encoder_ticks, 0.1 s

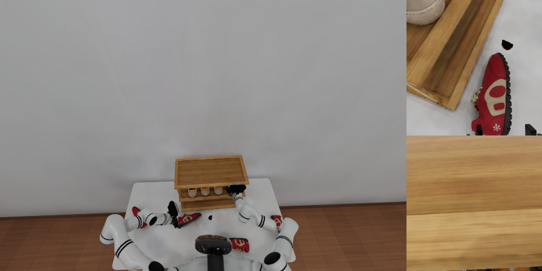R joints 38 91 -124 -109 9 76 71, 501 -183 238, 79 1 -62, 1 -100 0, 56. L joints -51 -58 167 94 -96 -21 29, 346 191 114, 23 -36 -90, -92 -40 -7, 61. Camera -85 46 1366, 70 -4 -72, -6 -100 -1
2486,3084,636,810,2153,2913,2851,56,1467,1387,3950,3121,957,1805,2377,61

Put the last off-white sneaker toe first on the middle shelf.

2486,3084,636,812,2153,2913,2851,62,1467,1387,3950,3121,957,1805,2377,62
